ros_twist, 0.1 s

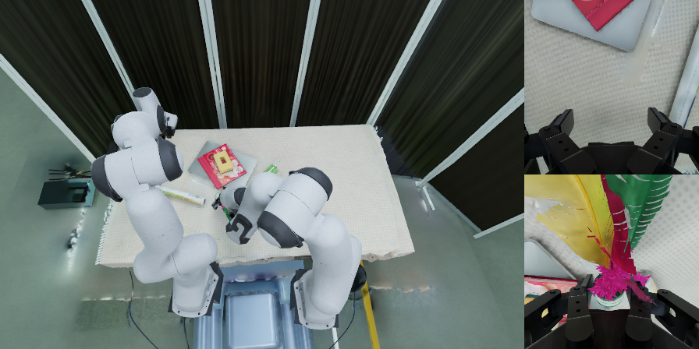R 333 192 78, 35 39 -85, -74 67 0, 38. L 546 473 162, 0 0 -100, -100 -1 0, 85. Camera -190 -17 1230, 50 2 -87, 8 -100 2

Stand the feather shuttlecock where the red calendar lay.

right_twist: {linear: {x: 0.000, y: 0.000, z: 0.000}, angular: {x: 0.00, y: 0.00, z: 0.00}}
right_gripper: {position: 0.037}
left_twist: {linear: {x: 0.000, y: 0.000, z: 0.000}, angular: {x: 0.00, y: 0.00, z: 0.00}}
left_gripper: {position: 0.085}
